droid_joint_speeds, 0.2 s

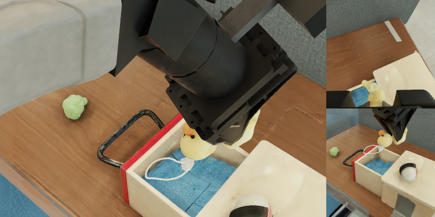R joints -2 72 61 -45 14 16, 291 -39 171, 53 -26 -81, -40 -92 3, 18. Camera 23 -181 593, 47 39 -79, 64 -77 0

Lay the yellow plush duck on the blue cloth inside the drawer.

[0.36, 0.03, -0.20, -0.03, 0.52, 0.90, 0.83]
